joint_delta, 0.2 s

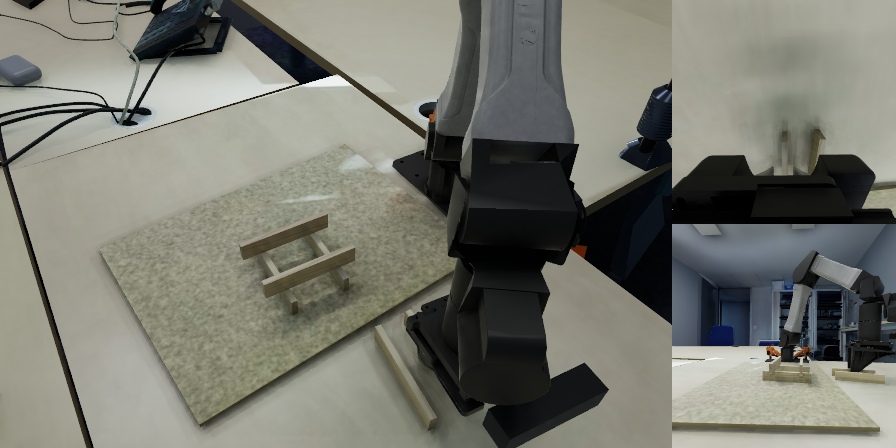R joints 54 107 70 -54 0 -31, 189 217 20, -1 -2 -100, 100 -9 -1, 29. Camera 428 440 496, -35 -64 -68, -87 49 -1

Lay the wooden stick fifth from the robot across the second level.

R498504501507497498501
